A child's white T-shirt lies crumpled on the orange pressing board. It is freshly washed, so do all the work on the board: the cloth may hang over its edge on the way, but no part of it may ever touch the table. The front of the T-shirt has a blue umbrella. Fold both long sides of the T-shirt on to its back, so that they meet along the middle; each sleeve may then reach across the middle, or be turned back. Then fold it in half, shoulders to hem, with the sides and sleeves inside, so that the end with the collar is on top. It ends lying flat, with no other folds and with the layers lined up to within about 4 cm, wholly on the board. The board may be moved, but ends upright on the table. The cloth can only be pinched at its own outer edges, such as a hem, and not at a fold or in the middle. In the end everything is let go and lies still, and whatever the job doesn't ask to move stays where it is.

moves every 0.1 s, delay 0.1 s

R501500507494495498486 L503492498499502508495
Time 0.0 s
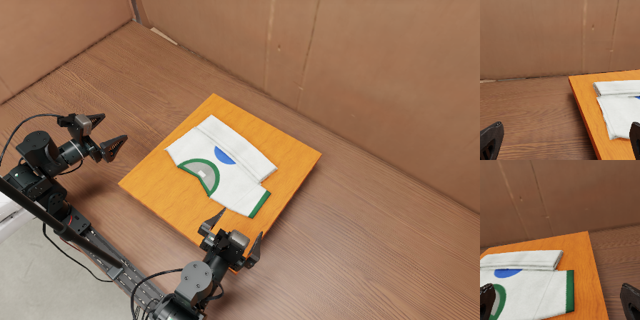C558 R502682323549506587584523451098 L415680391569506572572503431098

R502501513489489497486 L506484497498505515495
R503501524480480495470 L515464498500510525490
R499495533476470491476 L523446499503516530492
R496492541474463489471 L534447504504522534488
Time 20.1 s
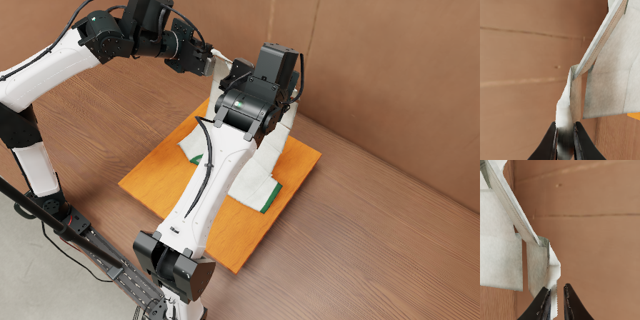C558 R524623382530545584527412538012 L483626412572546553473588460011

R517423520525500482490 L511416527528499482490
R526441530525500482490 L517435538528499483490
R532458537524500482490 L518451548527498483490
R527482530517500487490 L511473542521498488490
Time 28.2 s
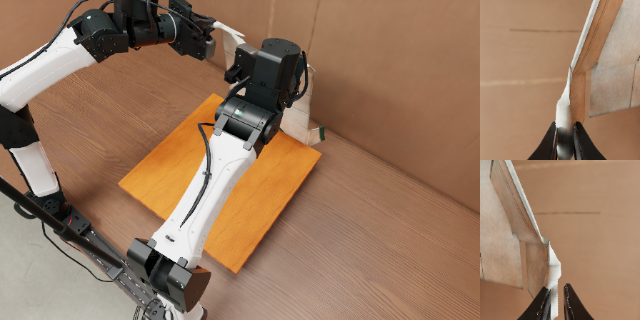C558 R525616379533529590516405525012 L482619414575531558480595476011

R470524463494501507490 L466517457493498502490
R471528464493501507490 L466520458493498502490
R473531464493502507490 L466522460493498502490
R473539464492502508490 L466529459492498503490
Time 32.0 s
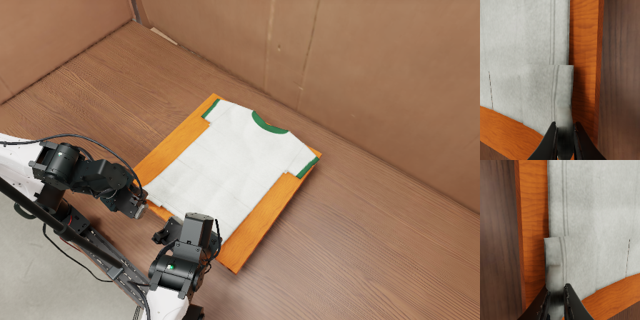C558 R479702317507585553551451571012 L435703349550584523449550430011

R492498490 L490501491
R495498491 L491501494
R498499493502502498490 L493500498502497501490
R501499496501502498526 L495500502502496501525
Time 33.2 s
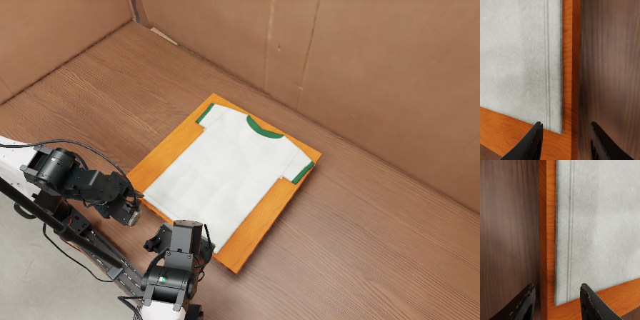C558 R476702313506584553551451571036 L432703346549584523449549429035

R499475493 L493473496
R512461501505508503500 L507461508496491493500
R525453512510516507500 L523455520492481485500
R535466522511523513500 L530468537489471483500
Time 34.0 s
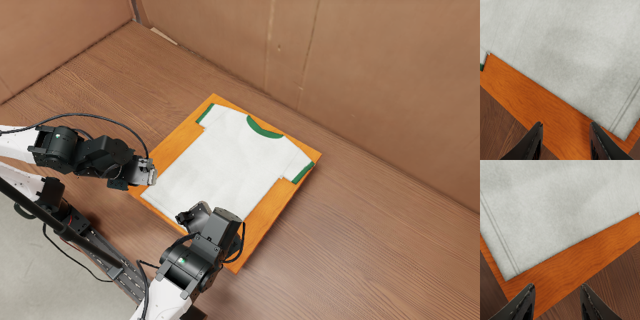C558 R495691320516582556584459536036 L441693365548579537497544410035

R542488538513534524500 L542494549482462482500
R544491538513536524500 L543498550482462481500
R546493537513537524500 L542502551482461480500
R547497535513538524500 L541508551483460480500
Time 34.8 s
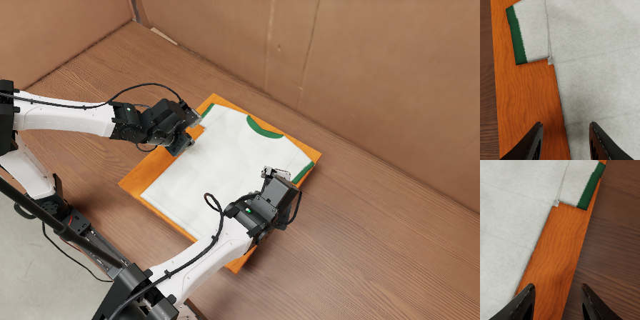C558 R525695342523578558592502460036 L464700396537579548572507431035

R534503520509528515500 L512495514497489492500
R523497513507518508500 L508494510499494495500
R516493509506511504500 L508494509500497496500
R511491506504506501500 L507495508500498498500
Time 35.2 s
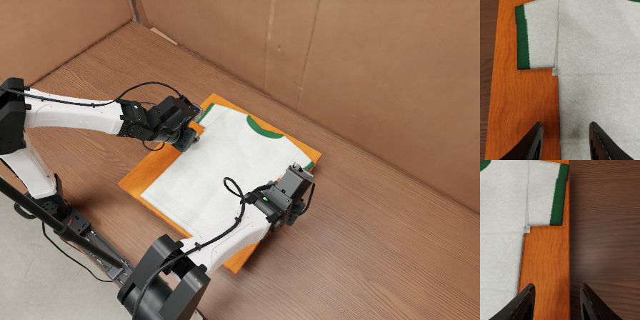C558 R530698346525579556579516441036 L465700397538579549578501438035

R510491506503503499500 L507496508
R510491507503502498500 L505496507
R509492506502501498500 L502499504
R507494505 L501499502
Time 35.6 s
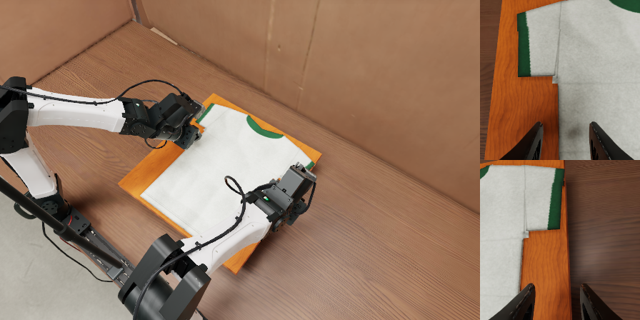C558 R532696347527578557578518440036 L467699399538578550579500439035

R504497502
R502499501
hold
hold
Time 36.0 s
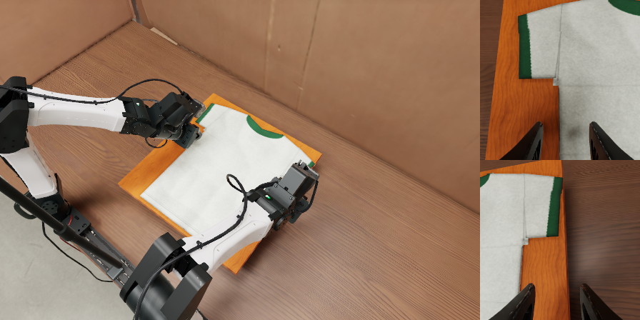C558 R533696347527577557578518439036 L467699400538578550579500439035

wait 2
L504512504500499500500
L509523509
L506527508
L500525503
L497516499
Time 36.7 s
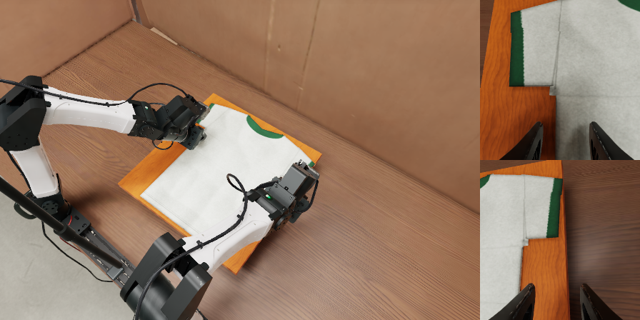C558 R533696347527577557578518439036 L471705403539577551580499440035

L494517496
L491519495499500503500
L490519495499500504500
L490516495499500504500
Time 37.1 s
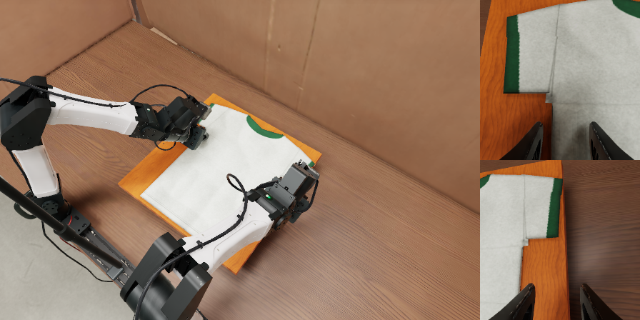C558 R533696347527577557578518439036 L471706403540576551580498440035

L491514495499500504500
L491513495499500503500
L491513495499500503500
L493510496
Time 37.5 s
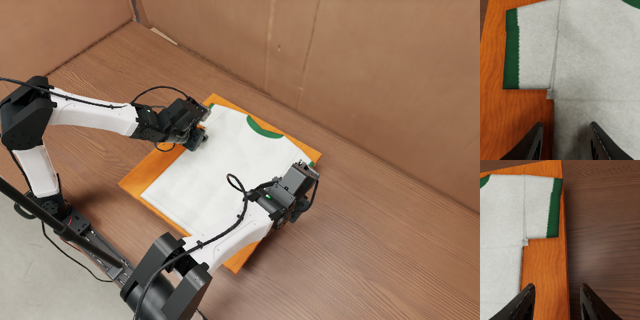C558 R533696347527577557578518439036 L470708402538577551580499440035

L497505498
L498503498
L498503498
L498503499500500501464
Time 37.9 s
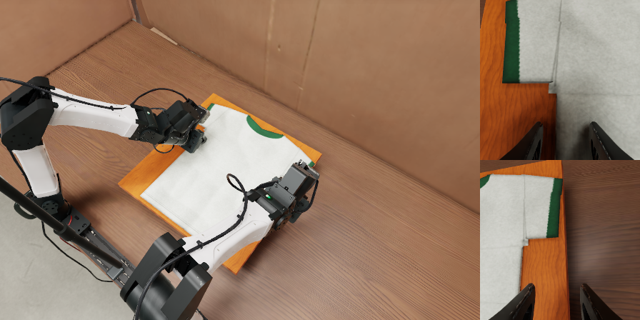C558 R533696347527577557578518439036 L470709402538577551580499440035

L497503499500500501464
L498503498499501502488
L499502497498501501489
L499502497499501501489
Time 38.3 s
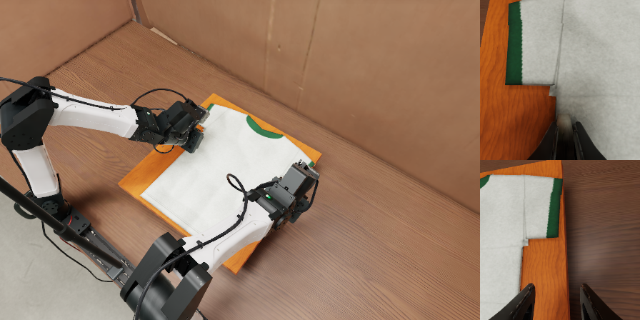C558 R533696347527577557578518439036 L469709403538577552581500441011

L500502497499501501489
L499502498
L499502498
L500502498
hold
L501491499
L501482499
L504468498501500501490
L511455498503500499490
L519445498505500497490
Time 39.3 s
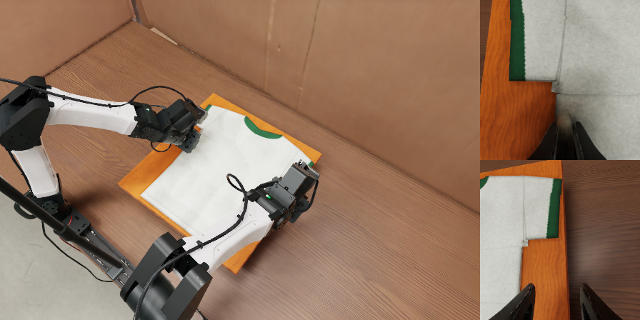C558 R533696347527577557578518439036 L465708400529583548580507440011

L526434500509500494490
L531429502511499494490
L530431501512498495490
L533437499514497497490
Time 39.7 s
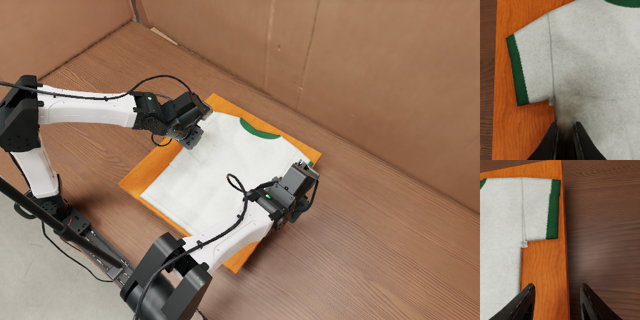C558 R533696347527577557578518439036 L470694397527583549577512437011

L532446497514497499490
L535456494515497502490
L538460492516496502490
L542466490518496502490
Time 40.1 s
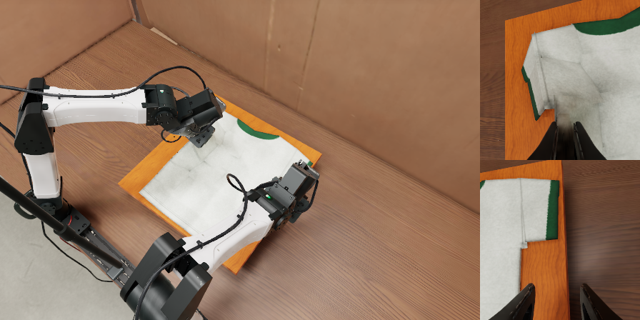C558 R533696347527577557578518439036 L478685391518581555573527437011

L542471488518496502490
L539483491518496501490
L536493493518496500490
L528504497516496499490
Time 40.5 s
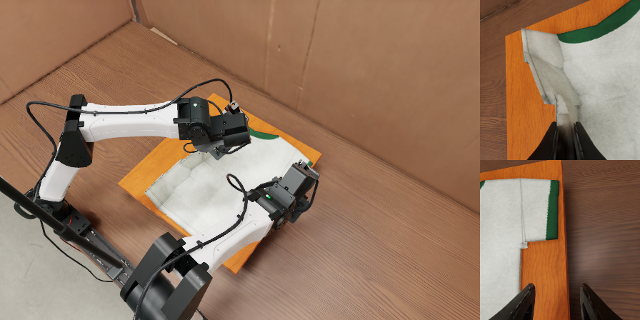C558 R533696347527577557578518439036 L488686384507576565567545440011

L523511500514497497490
L516508503511497495490
L513503504509498493490
L510496505508498493490
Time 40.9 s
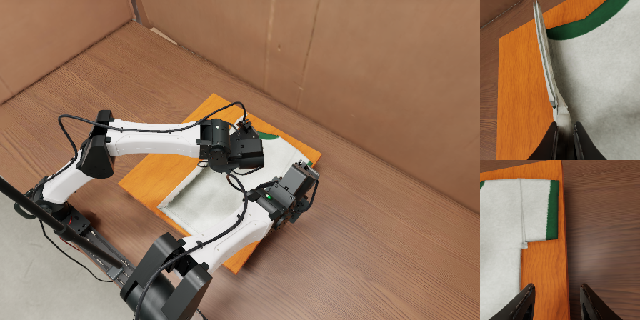C558 R533696347527577557578518439036 L492694383504571570566551444011

L507493504507498495490
L507489503506499494490
L508489503506499494490
L507490503506499495525
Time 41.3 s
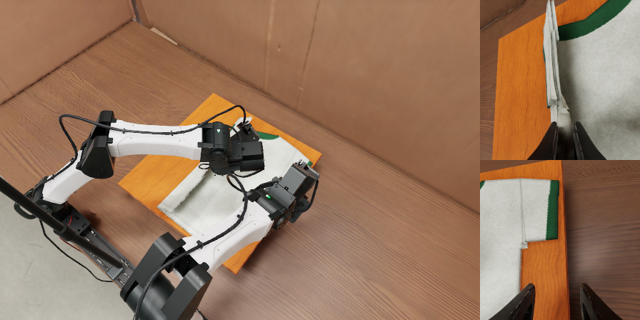C558 R533696347527577557578518439036 L492695383504571571566552445011

L508488503505499495525
L507489502504499495518
L507491502503499495500
L505493501502500496500
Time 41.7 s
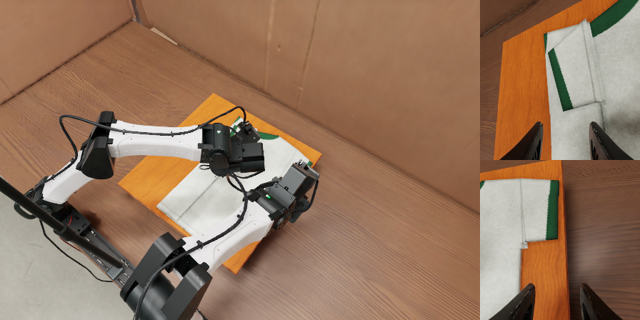C558 R533696347527577557578518439036 L493694384505568574567552448035

L503495501
L501497500
L500498499
L495494502497507497500
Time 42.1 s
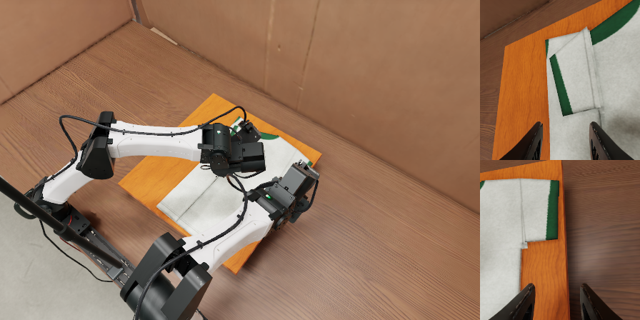C558 R533696347527577557578518439036 L493693384506567574568551448035

L489490504495514495500
L470481507492526496500
L461470511490535494500
L455469514489541495500
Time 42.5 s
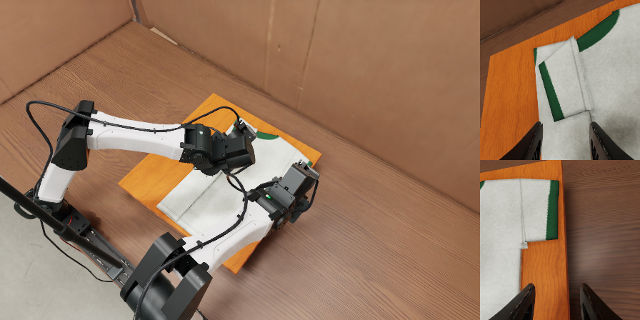C558 R533696347527577557578518439036 L491690386530567568566537434035

L457479511489546497500
L462495503487550499500
L465503496486553498500
R495501504499500498500 L468503491485555494500
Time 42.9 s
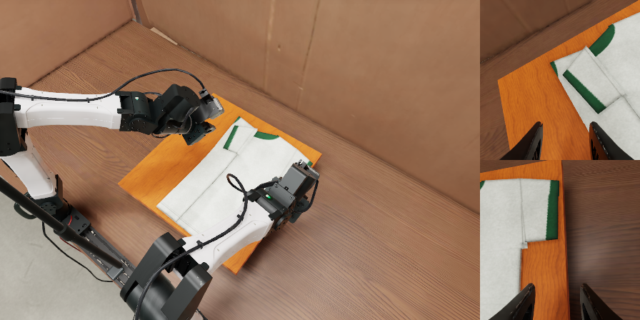C558 R533696347527577557578518439036 L476682396556570545541525412035

R490503508498500497500 L471498487484556489500
R483505512496500495500 L474494484484556485500
R475508515494500494500 L473492481484557482500
R473510516493501494500 L476488481485557478500
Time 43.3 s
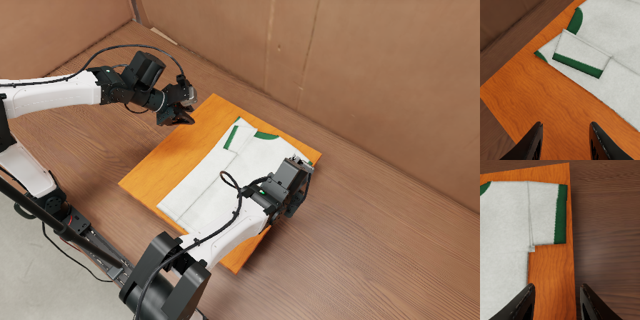C558 R529695352530576557580511442036 L463684401570571505501505400035

R474512514492503493500 L481483487487556473500
R481512509493504494500 L489478490492547471500
R487510505494504495500 L496474496497537468500
R495507500496505497500 L503474497502524471500
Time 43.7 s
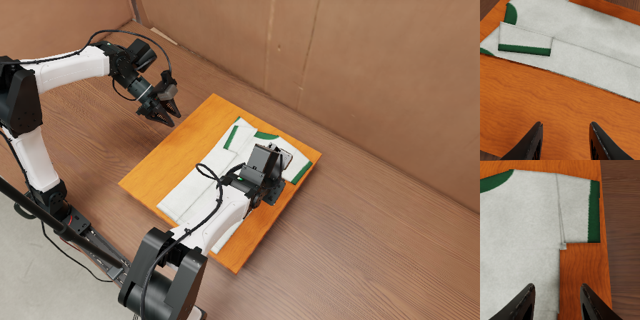C558 R521697358535578552582502442036 L454685399568560458459484410035

R498505498498504498500 L506478500505514476500
R500503497499503499500 L505481499503507483500
R499503498 L503484498500503488500
R498503498 L502487498498502490500
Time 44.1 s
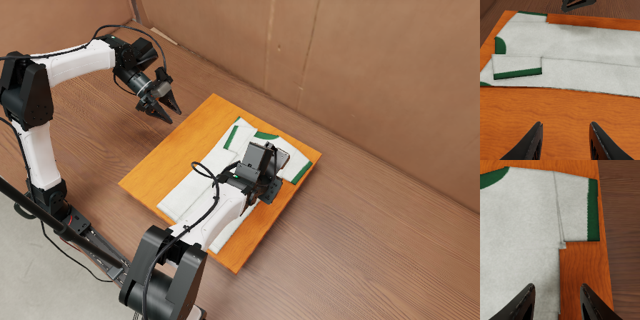C558 R521698358538578551580500441036 L455682399571554454448497415035

R497503498 L501489498496501492500
R497503498 L501490498496500493500
R498503498 L502493499497500495500
R498503498 L501495498497500497500
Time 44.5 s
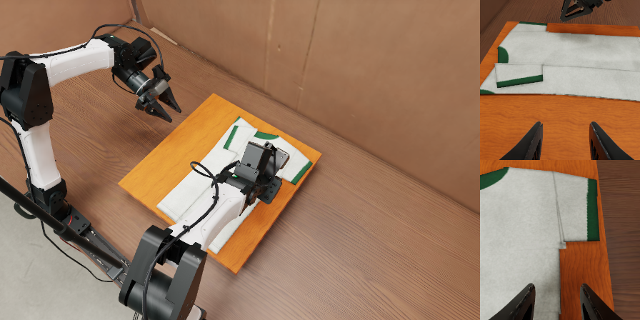C558 R521698358538578550580500440036 L455680399574548453447499415035

R498503498 L500498499
R498503498
R499502498
hold
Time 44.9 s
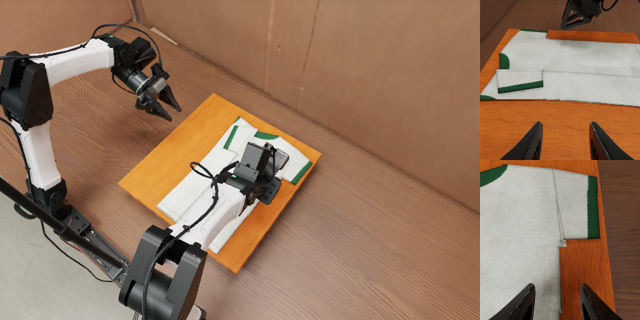C558 R520698357538578550580500440036 L456679399575546452447499415035

L500502500
L500502500
L500502500
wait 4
R503512506500498500500
R506525512500496500500
R504532508498496501500
